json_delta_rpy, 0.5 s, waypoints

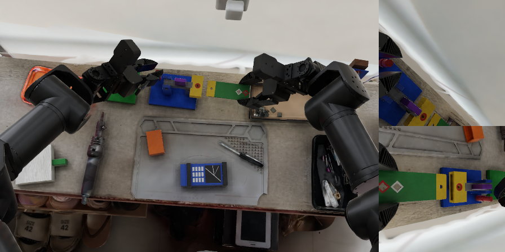R 545 -86 66, 5 61 -79, 100 -10 -1, 46. L 594 156 87, 47 -58 -67, -78 -63 0, 21. Camera 155 48 1155, 26 1 -97, 4 -100 0

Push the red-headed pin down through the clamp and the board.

{"right": {"position": {"x": 2.1, "y": 5.7, "z": -1.1}, "rotation": {"roll": 0.0, "pitch": -0.6, "yaw": 0.4}, "grip": 0.00}, "left": {"position": {"x": 2.7, "y": -1.8, "z": -17.8}, "rotation": {"roll": 0.1, "pitch": 0.1, "yaw": 0.2}, "grip": 0.21}}
